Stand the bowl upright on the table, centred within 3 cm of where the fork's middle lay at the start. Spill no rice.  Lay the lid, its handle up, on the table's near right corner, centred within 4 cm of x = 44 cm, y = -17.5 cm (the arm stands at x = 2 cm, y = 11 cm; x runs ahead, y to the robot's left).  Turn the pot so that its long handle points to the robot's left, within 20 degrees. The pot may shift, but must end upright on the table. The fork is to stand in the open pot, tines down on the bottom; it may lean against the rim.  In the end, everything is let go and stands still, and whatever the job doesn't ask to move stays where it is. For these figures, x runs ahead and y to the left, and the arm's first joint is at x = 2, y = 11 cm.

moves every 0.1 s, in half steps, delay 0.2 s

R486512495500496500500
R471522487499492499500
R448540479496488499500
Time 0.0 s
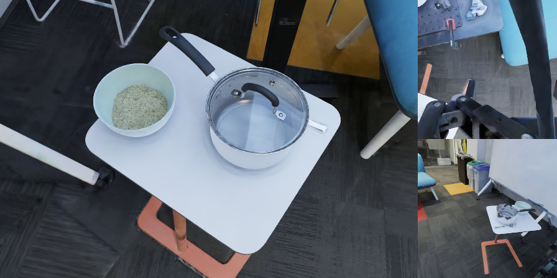C563 R612508401507598519598496481086e559433498

R430554469493484499500
R418564464493482499500
R416566464493482499500
R416566464493480499495
R416564464492480500495
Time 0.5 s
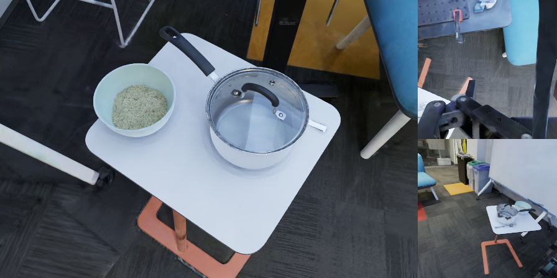C563 R603516397508598518599494490086e558433497

R417564466492480500495
R417564466492480500500
R417564466492480500500
R417564466492480500500
R417564466492480500500
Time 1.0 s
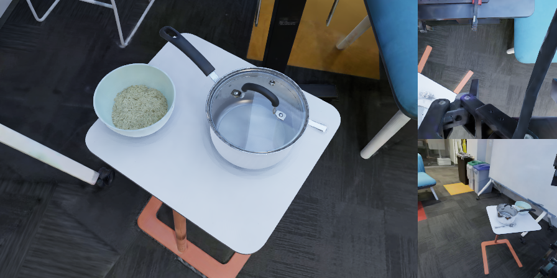C563 R589528391507598516600493501080e557432494

R417564466493480502500
R416564467493480502495
R416564467493480502495
R417564466493480502500
R417564466493480502500
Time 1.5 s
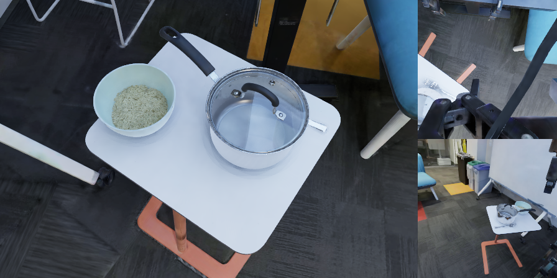C563 R575539385506599514599492512075e557431488

R417564466493480502500
R416564467493478502500
R416564467493478502500
R416564467493480502500
R416564467494480503495
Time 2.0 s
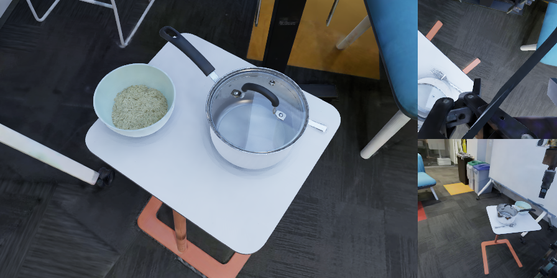C563 R562550379505599511597492524075e556430479

R416564467494480503495
R417564466494480503495
R417564466494480503500
R417562463494478503500
R414560460494478503500
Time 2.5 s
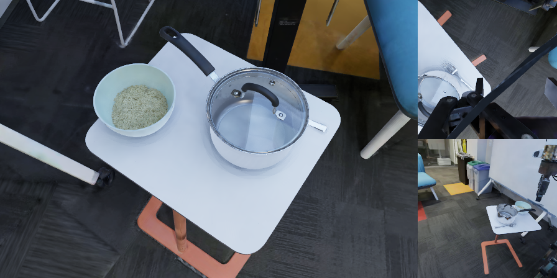C563 R548561374505600509594493534069e554430468

R414560457494478503500
R414562457496480502500
R414562457497480503500
R414562457496480502500
R417564457496480502494
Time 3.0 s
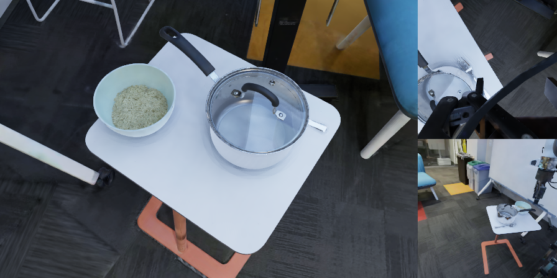C563 R534572369503600507589494545069e552432455

R418564456494480500494
R421564456494480500495
R421566456494480500500
R421566456494482500500
R421566456494482500500
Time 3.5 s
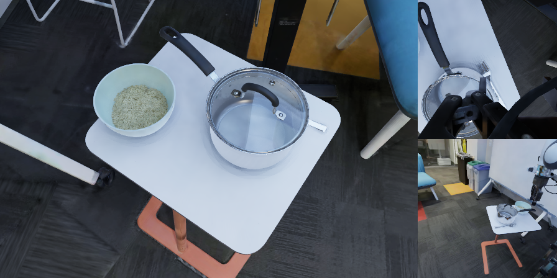C563 R520583363501600505583496556063e548437441

R421568456494482500500
R424568455494482500500
R431568457493482499500
R439562459493484499500
R449554463493486499500
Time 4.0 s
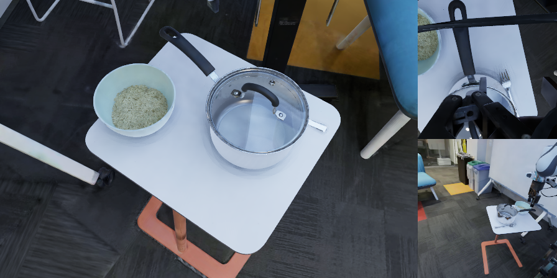C563 R506594358500600504576498565063e543445428

R459546467494488500495
R469536471496492499495
R478530474496492499500
R481524476494494497500
R484520479493496499500
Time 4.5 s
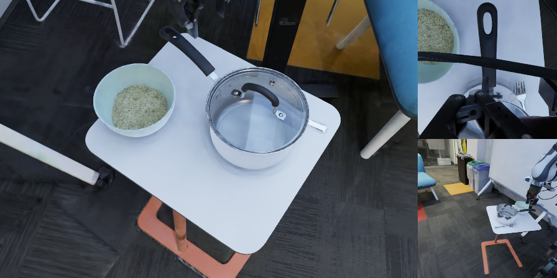C563 R499603354500600503572498570058e538451421

R485518483493496499500
R488518486496496499500
R491520486
R491518486
R493514487
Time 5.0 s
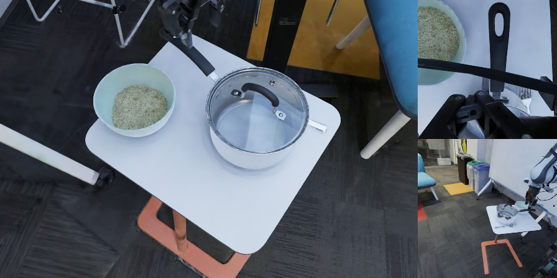C563 R497606353499600502570499571058e536454419

R494510489
R495506487494498497500
R497502489493500499500
R497502492
hold
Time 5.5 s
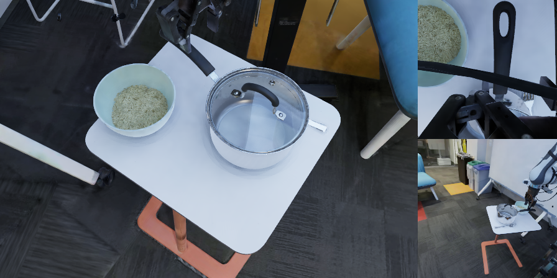C563 R496607352500600501569499572058e535456418

hold
hold
hold
hold
hold
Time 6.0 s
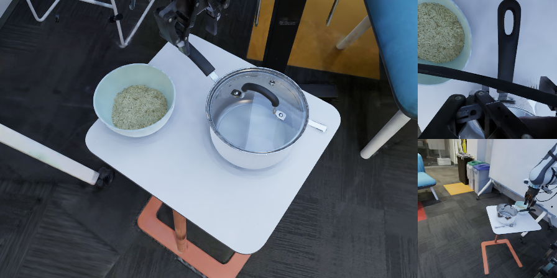C563 R496608351500600500570500572058e534457417

hold
R500512500
R500524494503502500500
R500534494
R500538492
R498538490
R498528490
R495522490
R495518490
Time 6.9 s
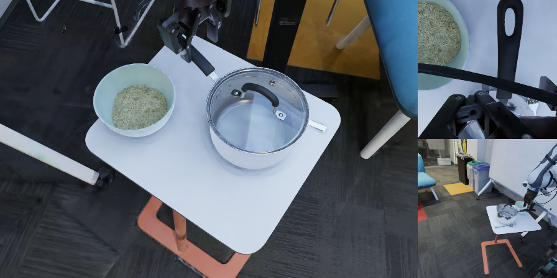C563 R496614351500600501570499572058e533460415

R497518492
R497518494
R497520494
R497514494
R497510494
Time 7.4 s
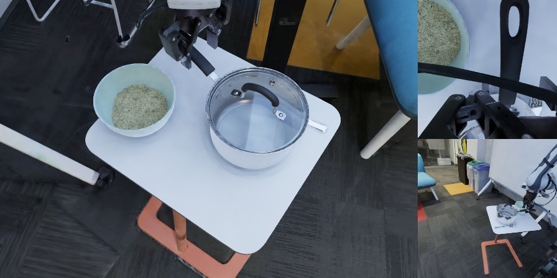C563 R496617351500600501570499572058e532462413

R498504493
R498502493
R498500493
R497500494
R498500496
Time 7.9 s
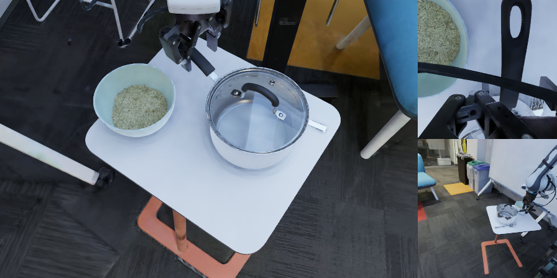C563 R496618351500600501570499572058e532463412

hold
hold
hold
hold
hold
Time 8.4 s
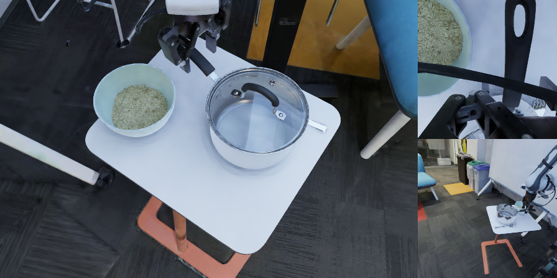C563 R496618350500600500570500572058e532463412

R501500501500502500460
R501500501500500500460
R501500501500500500460
R500500503500500500460
R500500503500500500463
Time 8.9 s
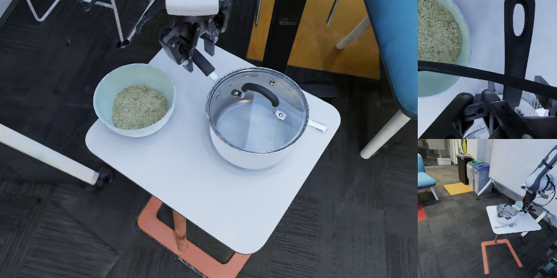C563 R496618350500600500570500571037e532463412

R499500501500500500472
R500500503500500500476
R500500503500500500476
R500500503500500500476
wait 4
R504498507500510500490
R510498512500520500490
R519496518500536500490
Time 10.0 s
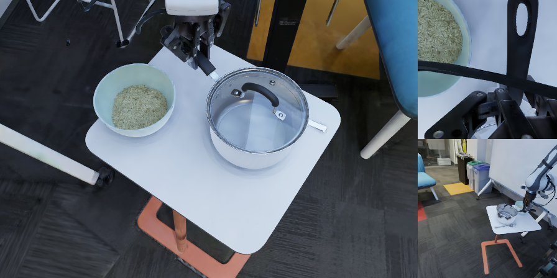C563 R496618350500600500571500571023e532463412

R527494520500546500490
R536492520500552503490
R539490520500554503490
R543490519502556504490
R544490517502556504490
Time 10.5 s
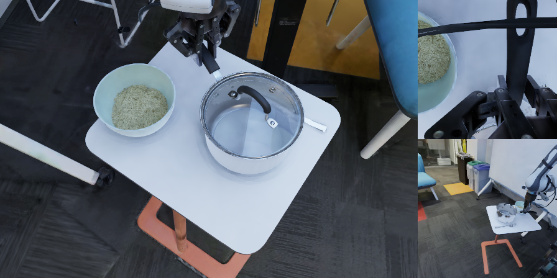C563 R500618352502600500587498549023e534462412

R547492514500556506490
R548492510500554506490
R551492504499554504490
R554492498499554504490
R555492491499554504490
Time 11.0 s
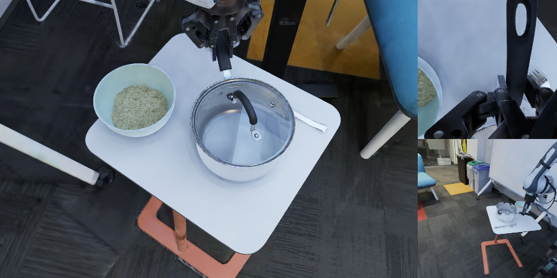C563 R508618354502600501599498516023e541461411

R556492487500556503490
R557492480500556503490
R556492476500554506490
R550492470500554506490
R547492465502556504490
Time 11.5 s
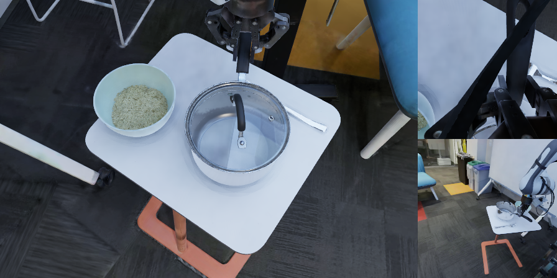C563 R519618352502600500598498481023e549460410

R543492458500556503490
R538492451500556503490
R537492444500556503490
R536492438500556503490
R533492433501558501490
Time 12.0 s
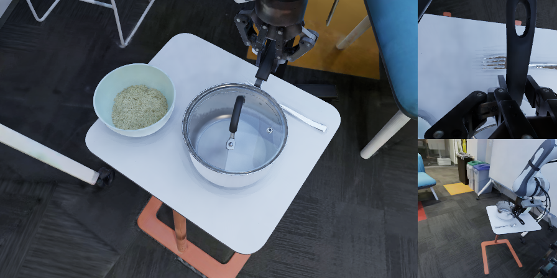C563 R529618347501600500586499448023e558462408

R533492430501558501490
R529492426501556501490
R526494426501556501490
R523494423501556501490
R522494422500556503490
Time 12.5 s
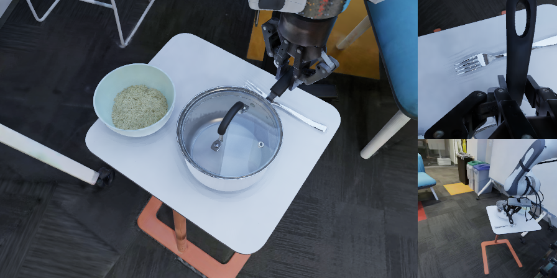C563 R536618336501600500562499422023e566466406

R520494420500556503490
R519494419503556503490
R512494437503540503490
R510494440501536501490
R507494446501534501490
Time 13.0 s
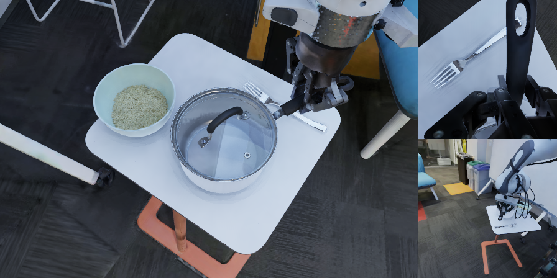C563 R540618325501600500532500405023e571472403

R507494446501532501490
R507494457501522501490
R506494462501520501490
R506494464501518501490
R506494467503518503490
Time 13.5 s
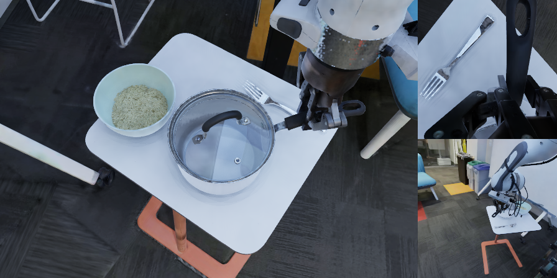C563 R541618318501600499514499401023e573476401

R506494467503516503490
R508494469503516503490
R508494469501514501490
R506494473501512501490
R506494479501508501490
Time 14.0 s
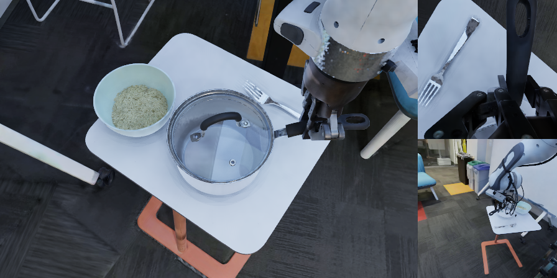C563 R541618314501600499503499400023e573479400

R508494483
R510494487
R510494490
R510494490
R510494490
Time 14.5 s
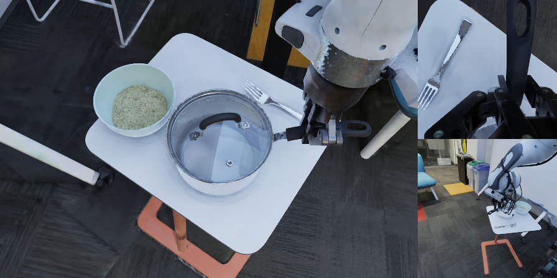C563 R541618313501600499499499400023e574480400

R508494491
R508494491
R508494494
R507494496
R503494497
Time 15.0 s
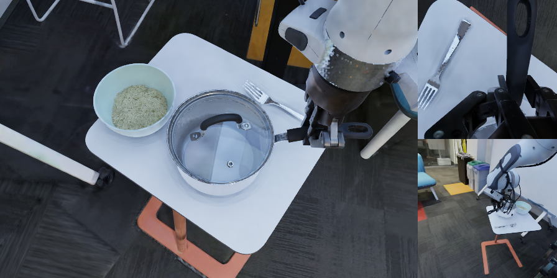C563 R541618312500600500499500400023e575482400

R500496500
R500496500
R499496501
R499496501
R499496501
R499496501
R499496501
R499496501
R499496501
R499496501
R499496501500500500534
R499496501500500500534
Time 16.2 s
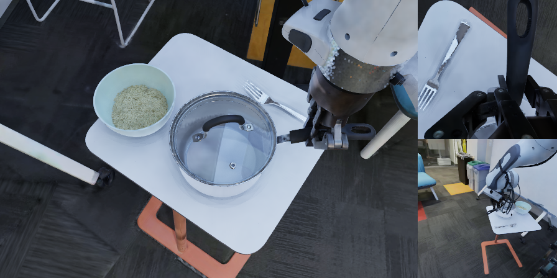C563 R542618311500600500499500400023e576482400

R499496501500500500534
R500500503501498499526
R500508508503498500518
R499512510503500500510
R500512508
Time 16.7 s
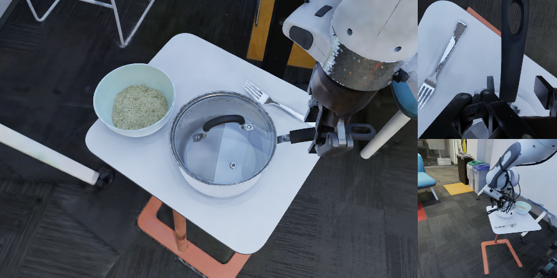C563 R542616310500600499500499400056e576481400

R499510507
R502508504
R501508501
R501506499
R500504497
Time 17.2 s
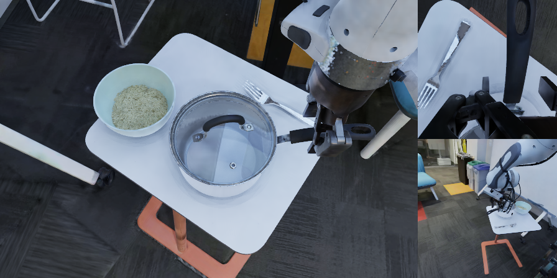C563 R542617312500600500500500400058e576481400

R497502497
R497502497
R498486496
R498468496
R494448497
R489428497500498500500
R472418501500496500500
R456418508503494500500
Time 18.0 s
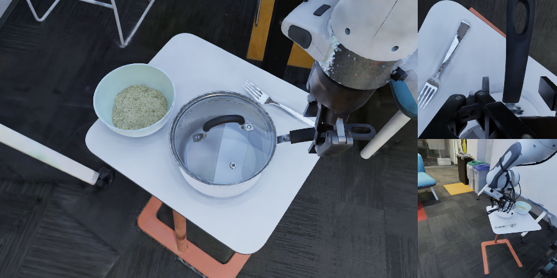C563 R541614311500600500500500400058e575480400

R441428513503490500500
R428436518503488500500
R424444519501486499500
R423448518501486499500
R426450518501486499500
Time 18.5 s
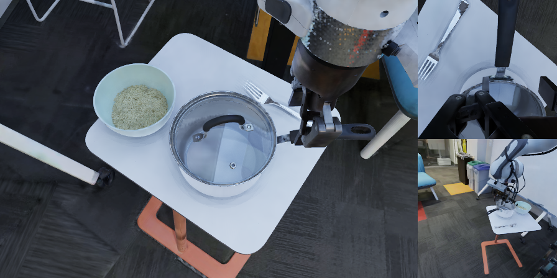C563 R530604309499600500505500400058e570474402

R427452516501486499500
R452460513501488499500
R458464510503488500500
R462468505503490500500
R463470504503490500500
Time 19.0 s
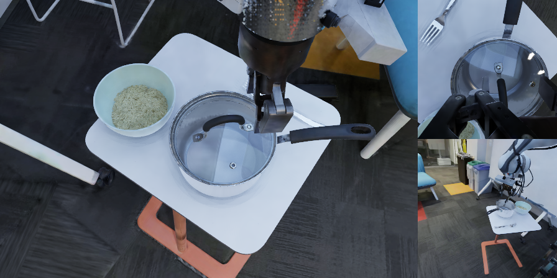C563 R516598311500600500512500401058e563472402

R470474502501492499500
R472478501501492499500
R476482502501492499500
R480486501501492501500
R482488499501494501500
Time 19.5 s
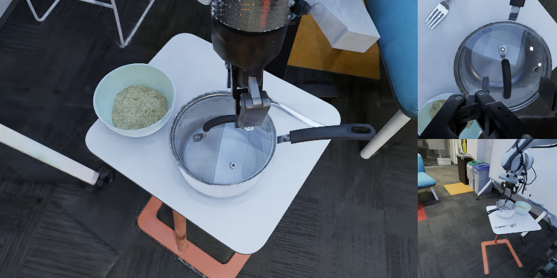C563 R510596312500600500516500401058e560471402

R490490499
R493496496
R494502497
R494508497
R496508496
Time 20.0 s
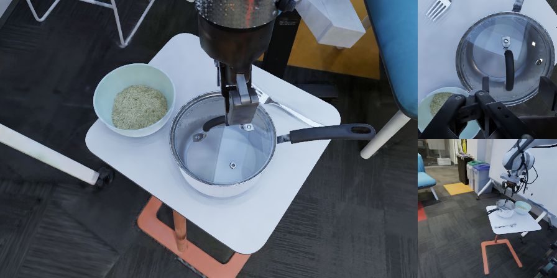C563 R507596312500600500517500401058e559471402

R497506494
R498504493
R498500490
R498500490
R498500493
